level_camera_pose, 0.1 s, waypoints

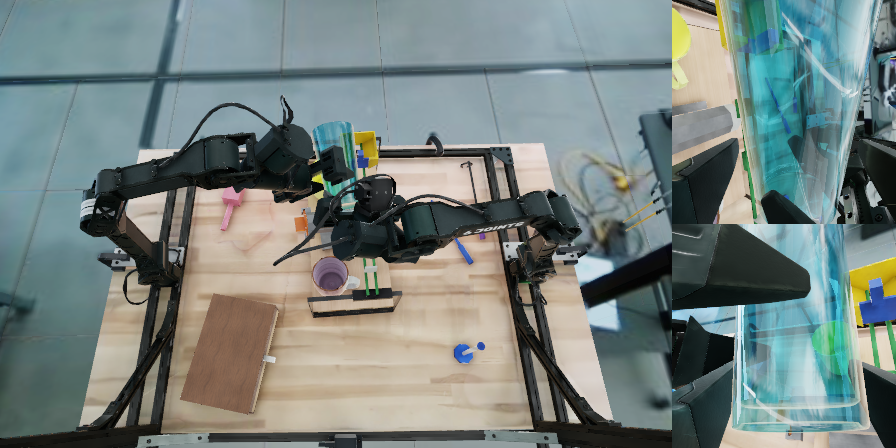R 0 719 378, -47 43 77, 85 46 26, 68. L -15 695 398, 69 66 28, 71 -70 -7, 80. Camera 1036, -2 92 40, 100 2 0
R500680345453543577585546526068 L496674349569566528571430493080

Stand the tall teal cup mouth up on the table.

R500679345454543578585546526028 L497675350569566529571430492081
